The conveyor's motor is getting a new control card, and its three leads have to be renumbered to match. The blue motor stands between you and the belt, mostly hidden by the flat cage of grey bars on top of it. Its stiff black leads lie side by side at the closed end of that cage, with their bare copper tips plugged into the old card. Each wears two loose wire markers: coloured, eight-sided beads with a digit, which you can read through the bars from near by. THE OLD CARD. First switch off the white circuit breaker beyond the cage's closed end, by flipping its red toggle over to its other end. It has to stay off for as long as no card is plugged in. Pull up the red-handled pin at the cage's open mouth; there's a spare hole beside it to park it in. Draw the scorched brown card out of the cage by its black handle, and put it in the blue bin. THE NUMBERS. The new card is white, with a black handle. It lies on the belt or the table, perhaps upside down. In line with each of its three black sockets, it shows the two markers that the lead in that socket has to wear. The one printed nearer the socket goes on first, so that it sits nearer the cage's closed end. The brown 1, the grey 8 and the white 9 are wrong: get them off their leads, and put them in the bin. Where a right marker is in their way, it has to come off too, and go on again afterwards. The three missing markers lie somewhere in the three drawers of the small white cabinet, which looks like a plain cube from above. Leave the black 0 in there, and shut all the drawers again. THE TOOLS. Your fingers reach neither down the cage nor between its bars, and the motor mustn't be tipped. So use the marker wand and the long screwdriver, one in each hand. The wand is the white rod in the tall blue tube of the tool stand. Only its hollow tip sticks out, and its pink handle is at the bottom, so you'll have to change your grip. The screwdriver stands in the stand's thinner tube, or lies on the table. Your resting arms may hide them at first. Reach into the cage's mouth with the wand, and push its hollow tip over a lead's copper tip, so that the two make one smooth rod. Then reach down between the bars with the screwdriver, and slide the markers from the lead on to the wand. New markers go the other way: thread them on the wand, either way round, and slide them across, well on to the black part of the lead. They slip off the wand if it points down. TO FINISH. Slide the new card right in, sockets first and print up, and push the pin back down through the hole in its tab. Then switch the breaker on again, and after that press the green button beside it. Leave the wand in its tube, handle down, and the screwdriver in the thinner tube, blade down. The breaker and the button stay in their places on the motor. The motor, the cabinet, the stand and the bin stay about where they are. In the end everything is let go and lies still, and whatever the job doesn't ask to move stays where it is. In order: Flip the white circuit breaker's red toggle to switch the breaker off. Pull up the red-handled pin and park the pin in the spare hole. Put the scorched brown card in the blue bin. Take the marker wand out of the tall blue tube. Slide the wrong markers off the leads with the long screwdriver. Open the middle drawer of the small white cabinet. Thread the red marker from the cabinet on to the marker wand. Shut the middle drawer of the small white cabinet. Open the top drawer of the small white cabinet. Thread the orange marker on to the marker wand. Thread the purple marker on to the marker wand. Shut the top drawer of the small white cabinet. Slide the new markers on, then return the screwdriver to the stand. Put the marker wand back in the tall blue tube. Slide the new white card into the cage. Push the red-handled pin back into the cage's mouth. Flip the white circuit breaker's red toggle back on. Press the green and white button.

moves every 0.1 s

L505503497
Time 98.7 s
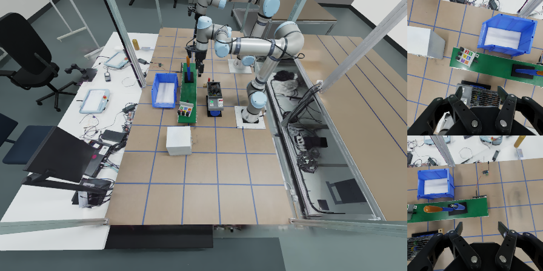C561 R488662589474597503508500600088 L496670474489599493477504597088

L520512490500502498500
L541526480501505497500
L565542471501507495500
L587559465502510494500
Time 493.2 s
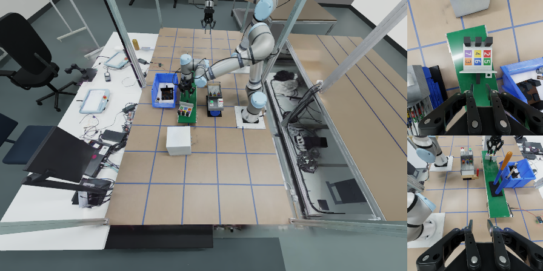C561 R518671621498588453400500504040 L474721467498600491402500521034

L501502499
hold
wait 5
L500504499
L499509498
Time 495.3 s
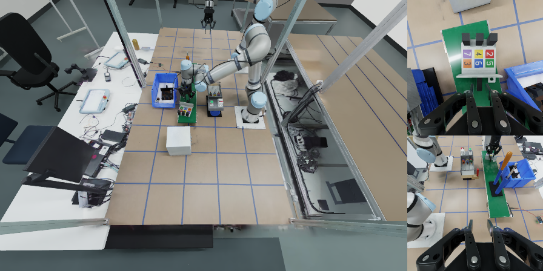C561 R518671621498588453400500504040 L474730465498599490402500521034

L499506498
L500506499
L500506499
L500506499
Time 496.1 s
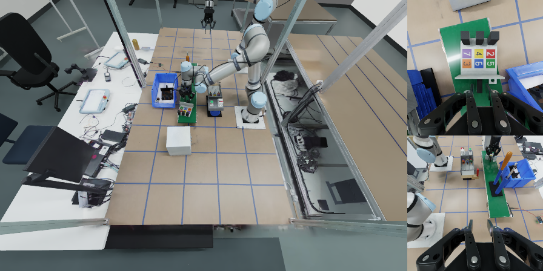C561 R518671621498588453400500504040 L474732465498599490402500521034

L500504499
L500504499
L500504499
L499505499
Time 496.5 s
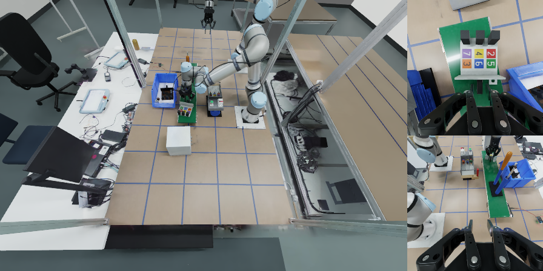C561 R518671621498588453400500504040 L474733465498599490402500521034

L499505499
L499505499
L500505499
L500504499
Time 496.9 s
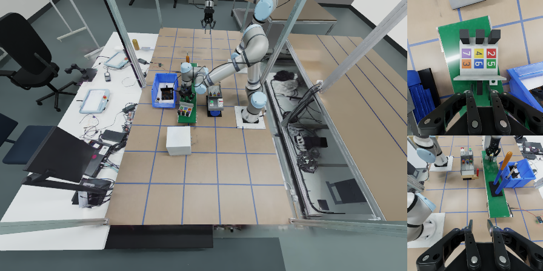C561 R518671621498588453400500504040 L474735465498599490402500521034

L500503499
hold
hold
hold
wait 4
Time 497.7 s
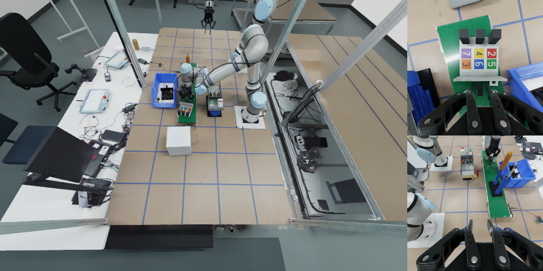C561 R518671621498588453400500504040 L474735465498599490402500521034

L500499500500501500466
L500499500500501500466
L500499500500500500466
hold
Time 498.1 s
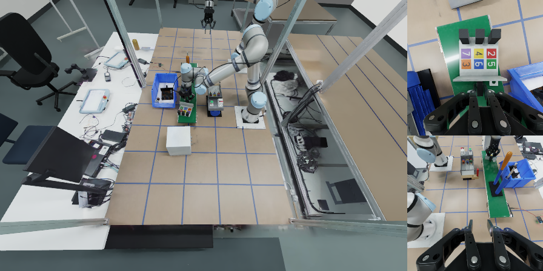C561 R518671621498588453400500504040 L474735465498599490402500522017

L500499500500500500480
L500499500500500500484
L500499500500500500485
L500500500500500500485
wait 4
L500487500
L500475500
L500468501
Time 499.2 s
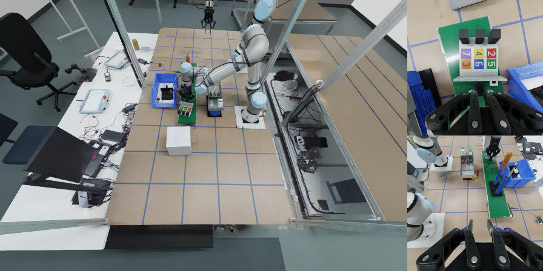C561 R518671621498588453400500504040 L474733465498600490402500522015

L500465502500499500490
L502467504500497500490
L503469506500495500490
L508460514500489500490
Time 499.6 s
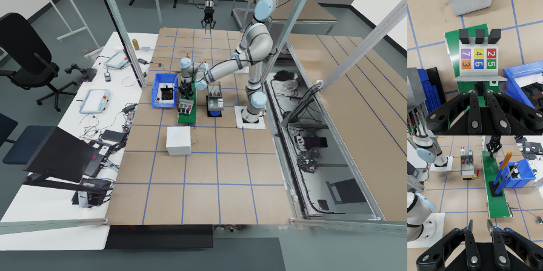C561 R518671621498588453400500504040 L474726465498600490402500521015

L513451521500484501490
L517442528500479501490
L520435533500476501490
L516448526500481501490
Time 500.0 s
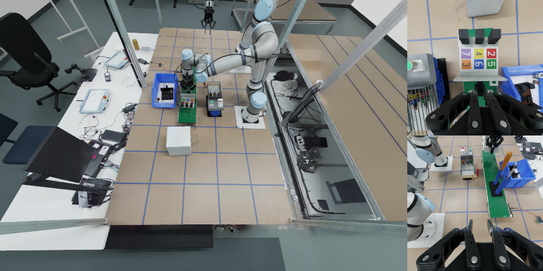C561 R518671621498588453400500504040 L478712471499600490400500504015

L512464519500487501490
L507479511500493500490
L504489506500496500490
L501495503
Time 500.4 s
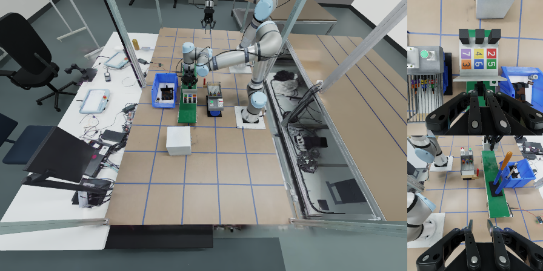C561 R518671621498588453400500504040 L480706475500600490400499496015

L500497501
hold
hold
hold
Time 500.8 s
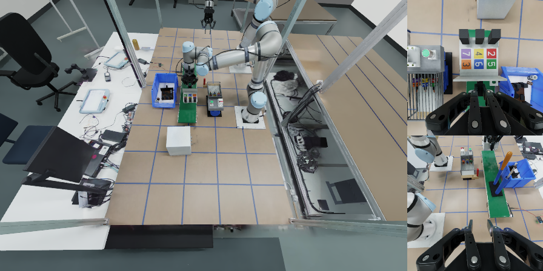C561 R518671621498588453400500504040 L480705475500600490400499495015

L502500507
L506499528
L515497559
L527495593
L543494625
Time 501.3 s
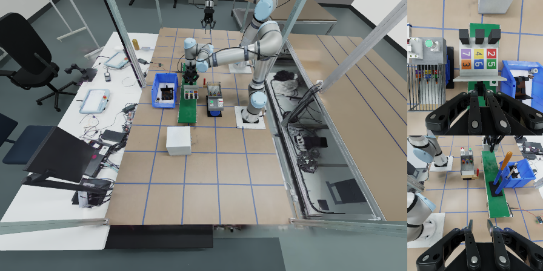C561 R518671621498588453400500504040 L483704487500600490400499495015

L538496605
L553495620
L569494628
L559495603
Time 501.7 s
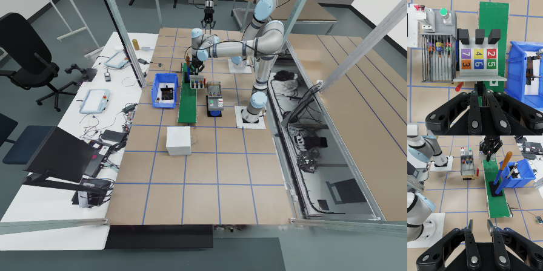C561 R518671621498588453400500504040 L493702512499600490400499495015

L575494611
L585493610
L570495586
L576495583
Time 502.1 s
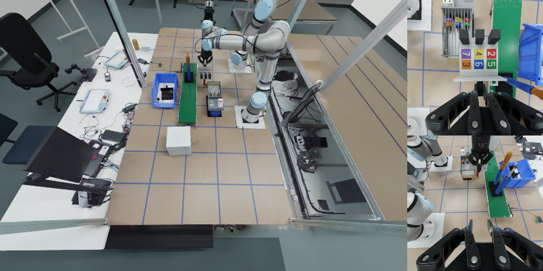C561 R518671621498588453400500504040 L513700541500600490400499495015

L572496570
L561497557
L545499539
L528500524
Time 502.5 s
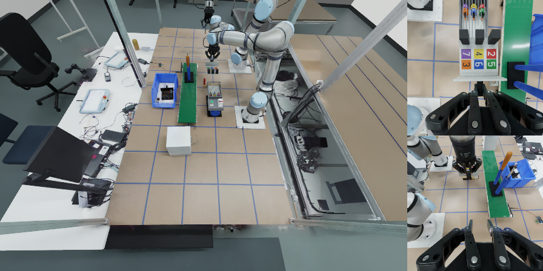C561 R518671621498588453400500504040 L528698555500600490400499495015

L515502512
L507502506
L503503503
L501503501
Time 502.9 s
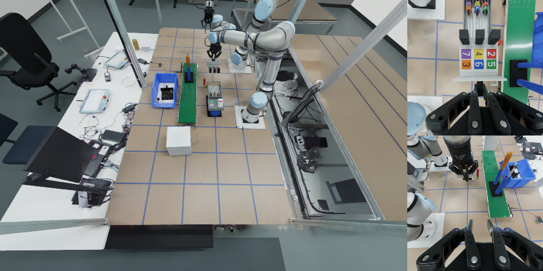C561 R518671621498588453400500504040 L530698557500600490400499495015

L500502500
hold
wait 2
L499513500
L499537500
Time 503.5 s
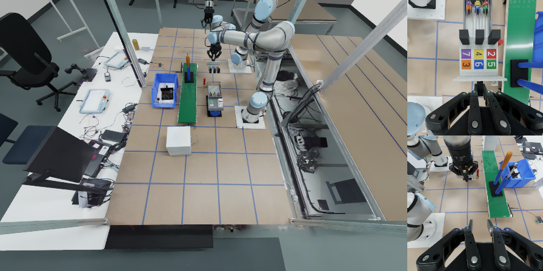C561 R518671621498588453400500504040 L530700558500600490400499495015

L500549500
L500544500
L500532499
L500518499
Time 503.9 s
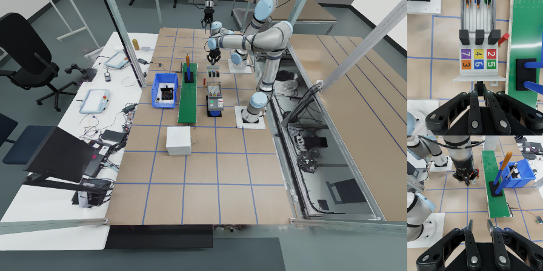C561 R518671621498588453400500504040 L530710558500600490400499495015

L500509499
L500504500
hold
hold
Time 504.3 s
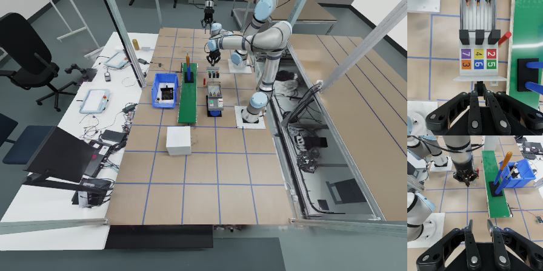C561 R518671621498588453400500504040 L530711558500600490400499495015

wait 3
L500505499
L501510498
L501515497
L501519497499501500490
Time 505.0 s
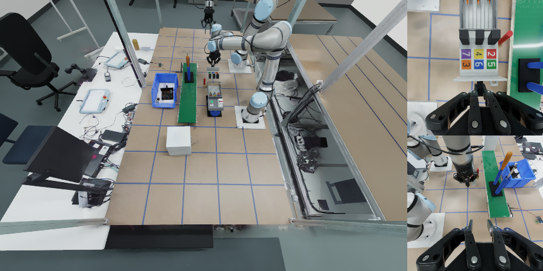C561 R518671621498588453400500504040 L531713557500600490400499495015

L500520497
L500521497
L500522497
L500522496
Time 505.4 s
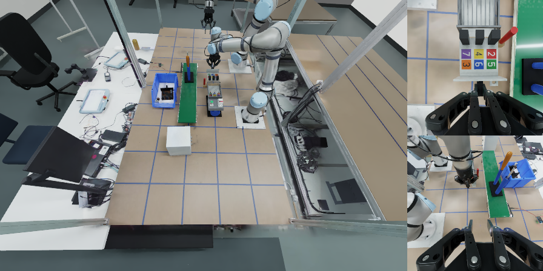C561 R518671621498588453400500504040 L531718557500599489400499496015

L500522496
L500521495
L500519494
L500517493
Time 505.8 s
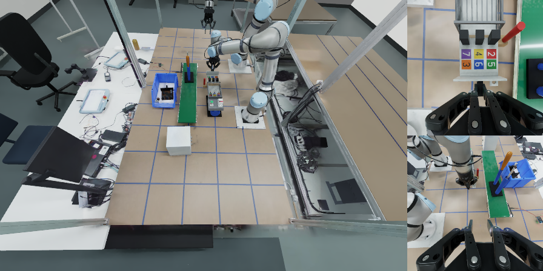C561 R518671621498588453400500504040 L531723556500599489400499496015

L500514492
L500511492
L500509491
L500507490
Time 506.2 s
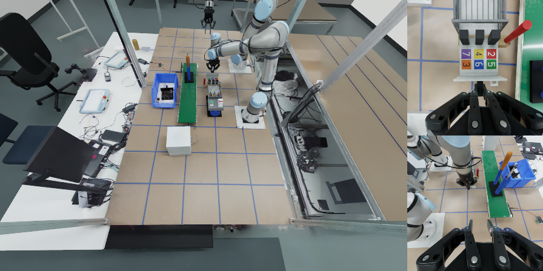C561 R518671621498588453400500504040 L531726554500599489400499496015

L500505489
L500502489
L500500488
L500499488
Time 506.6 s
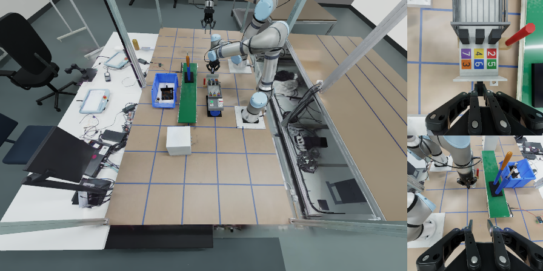C561 R518671621498588453400500504040 L531728551500599489400500496015

L500499486
L500498485
L500498483
L500498481
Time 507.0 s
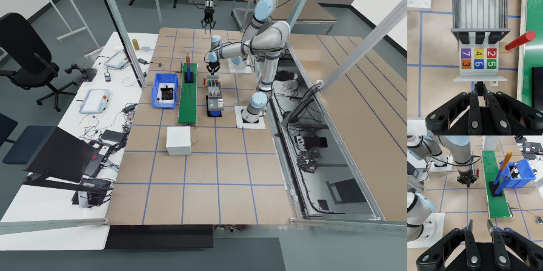C561 R518671621498588453400500504040 L531728548500599489400500496015

L500498480
L500498479
L501498479
L501498479
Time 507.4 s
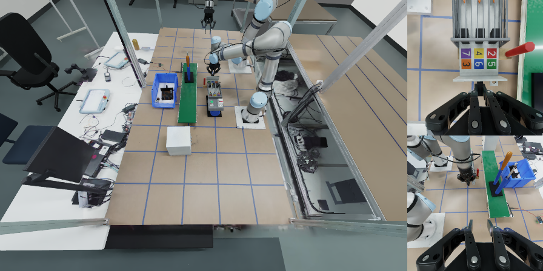C561 R518671621498588453400500504040 L531728543500599489400500496015

L501498479
L500498479
L500498479
L500498479
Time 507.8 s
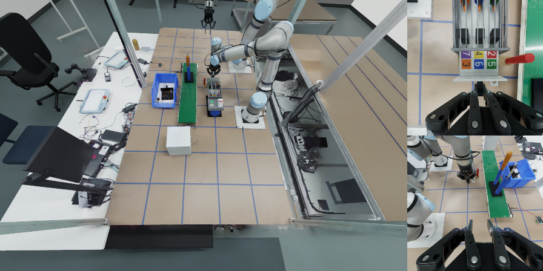C561 R518671621498588453400500504040 L532728538500599489400500496015

L500499479
L500499480
L500499483
L500499484
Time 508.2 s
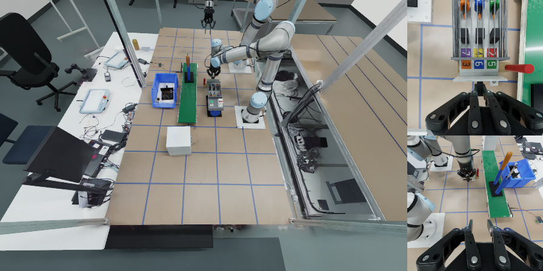C561 R518671621498588453400500504040 L532728533500599489400500496015

L500498486
L500498486
L500498489
L500498490
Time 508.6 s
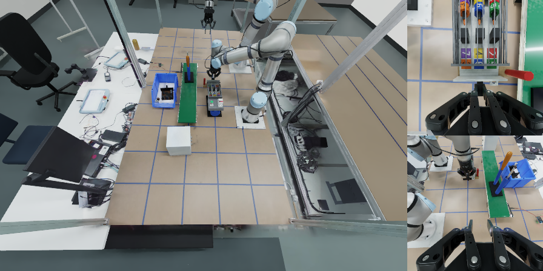C561 R518671621498588453400500504040 L532728530500599489400500496015

L500499491
L500499491
L500499491
L500499491
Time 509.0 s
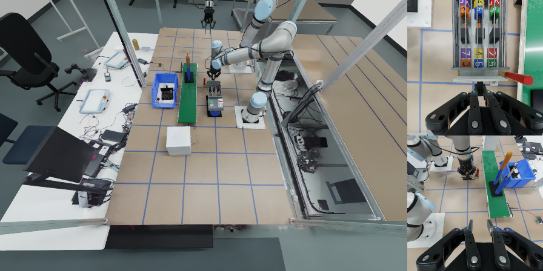C561 R518671621498588453400500504040 L532728528500599489400500496015

L500499492
L500499492
L500499493
L500499493
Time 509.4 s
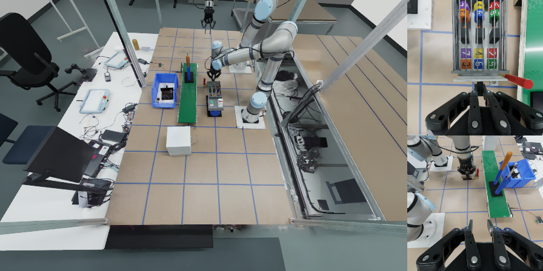C561 R518671621498588453400500504040 L532728526500599489400499496015

L500499494
L500499494
L500499495
L500499495
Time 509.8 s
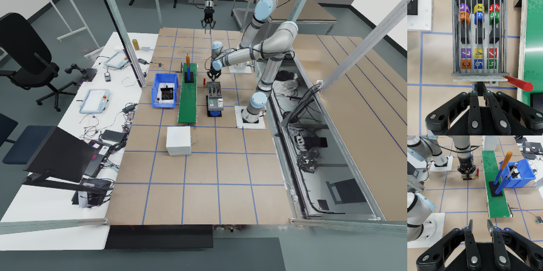C561 R518671621498588453400500504040 L532728525500599489400499496015

L500499496
L500499495
L500499495
L500499495
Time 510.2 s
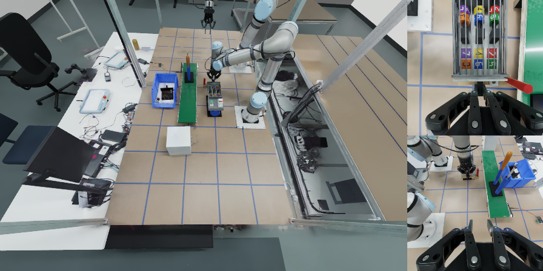C561 R518671621498588453400500504040 L532728524500599489400499496015

L500500495
L500500495
L500500495
L500500496
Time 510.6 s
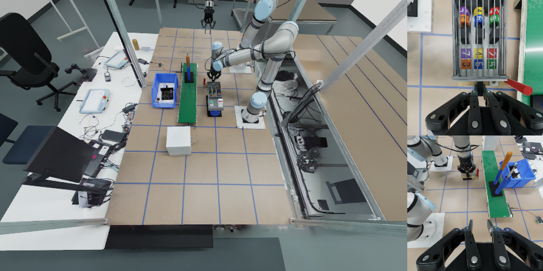C561 R518671621498588453400500504040 L532728523500599489400499496015

L500500497
L500500498
hold
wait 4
L500500498499500500521
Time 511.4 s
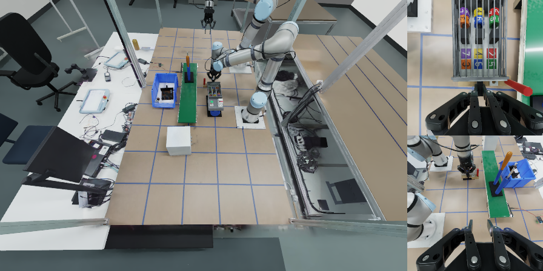C561 R518671621498588453400500504040 L532728523500599490400499496015

L500500498499500500521
L500500498499500500521
L500500498499500500521
L500500500499500500515
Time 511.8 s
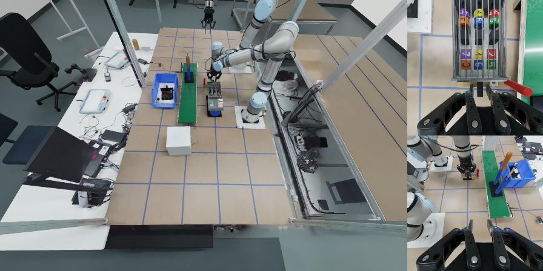C561 R518671621498588453400500504040 L532728523500599489400499496036

hold
hold
hold
hold
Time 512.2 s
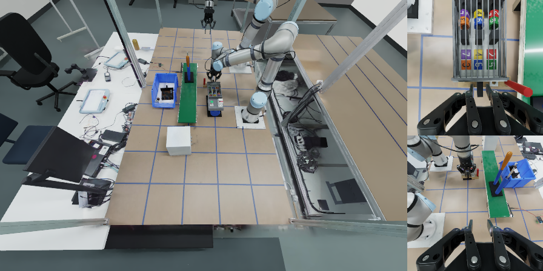C561 R518671621498588453400500504040 L532728523500599488400499496036

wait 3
L499487500
L498474500
L498463500
L497456501
L495461500501500500509
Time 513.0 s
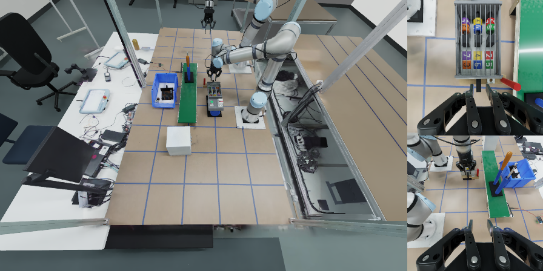C561 R518671621498588453400500504040 L531721523500599488400499496036

L494469500501500500509
L491478499501500500509
L489485498500500500509
L485490498
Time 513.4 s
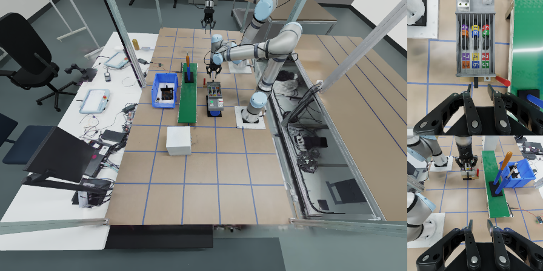C561 R518671621498588453400500504040 L530715523500599488400499496045

L482493497
L480496496
L478498496
L478499496
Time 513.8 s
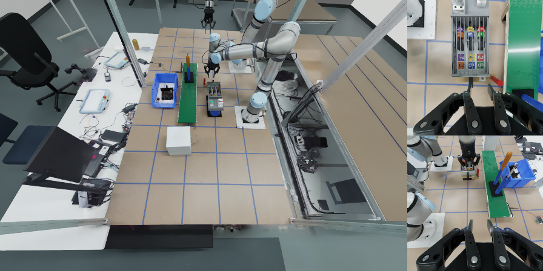C561 R518671621498588453400500504040 L525713522500599488400499496045

L477499496
L477499496
L476499496
L477500496
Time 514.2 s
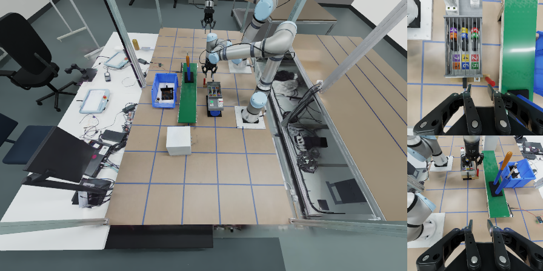C561 R518671621498588453400500504040 L520713522500599488400499496045

L477500496
L478502496
L480503495501500500500
L483506496
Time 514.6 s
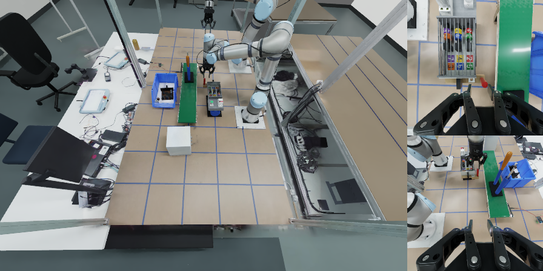C561 R518671621498588453400500504040 L515713521500599488400499496045

L485508496502500499500
L489511497
L493514497
L495516498
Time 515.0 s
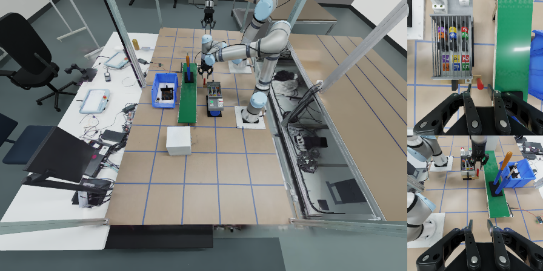C561 R518671621498588453400500504040 L512716520501599490400500496045

L498518498
L499515498
L500510498
L500506499500500500460
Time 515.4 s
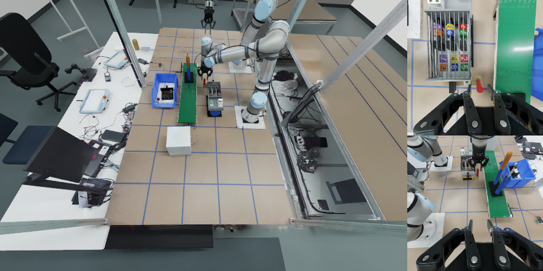C561 R518671621498588453400500504040 L511719520501599490400500496045

L500504499500500500460
L500502499500500500460
hold
L500501499500500500469
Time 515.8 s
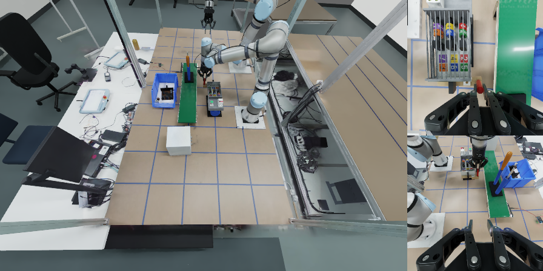C561 R518671621498588453400500504040 L511720520501599490400500496018

L500501500500500500482
L500501500500500500482
L500501500500500500482
L501500500
L501500500
L501500499
hold
L501485499
L502470499
L504469500
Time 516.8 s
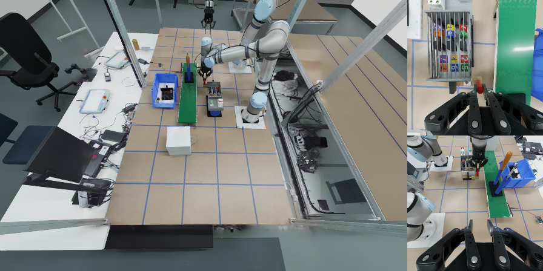C561 R518671621498588453400500504040 L511718519501599490400500496018

L504470501
L508480501
L511487501
L510492501
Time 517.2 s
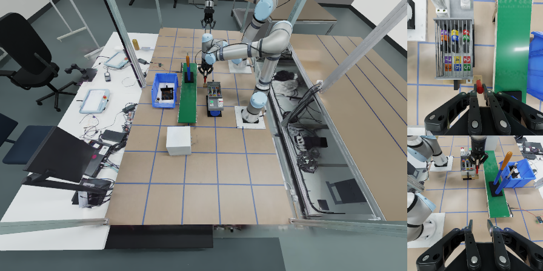C561 R518671621498588453400500504040 L513712519501599490400500496018

L512495501
L512497501
L512498501
L511498501
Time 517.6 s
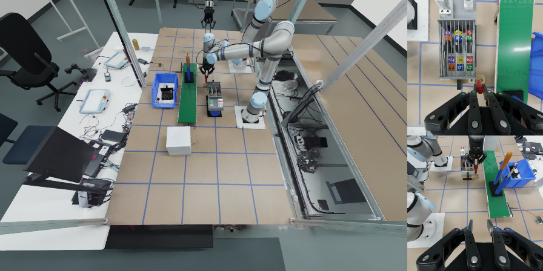C561 R518671621498588453400500504040 L515712520501599490400500496018

L510498501
L509498501
L509498501
L509498501
